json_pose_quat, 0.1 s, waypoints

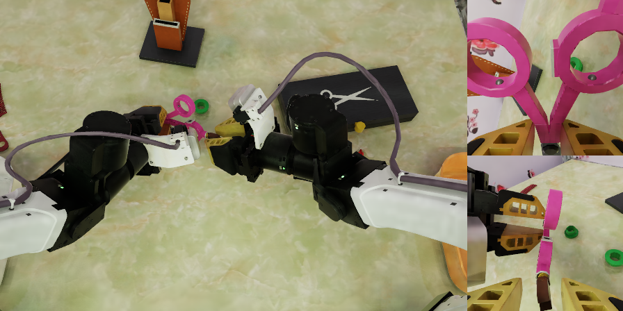R 304 4 124, 41 84 -36, 84 -50 -22, 28. L 346 95 104, 81 -39 -44, -55 -23 -80, 18. Camera 2 3 707, 42 -4 -91, -2 -100 4
{"right": {"position": [0.304, 0.004, 0.124], "rotation": [0.355, -0.746, -0.350, -0.441], "gripper": 0.028}, "left": {"position": [0.346, 0.095, 0.104], "rotation": [0.170, -0.604, 0.598, -0.499], "gripper": 0.018}}

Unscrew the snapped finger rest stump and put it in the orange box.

{"right": {"position": [0.306, 0.004, 0.127], "rotation": [0.423, -0.790, -0.232, -0.379], "gripper": 0.029}, "left": {"position": [0.347, 0.095, 0.104], "rotation": [0.167, -0.603, 0.599, -0.500], "gripper": 0.000}}
